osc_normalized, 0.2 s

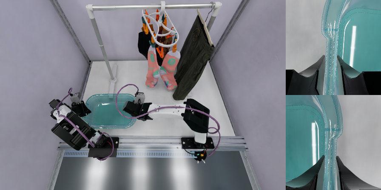R 204 107 68, 61 25 -75, 2 -95 -30, 15. L 200 433 66, 60 -20 -78, 6 -95 30, 18. Camera -122 17 865, 49 3 -87, 1 -100 -3

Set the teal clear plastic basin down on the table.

[-0.002, 0.008, -0.045, 0.000, 0.000, 0.000, 1.00, -0.001, 0.009, -0.046, -0.001, 0.006, 0.003, 0.98]
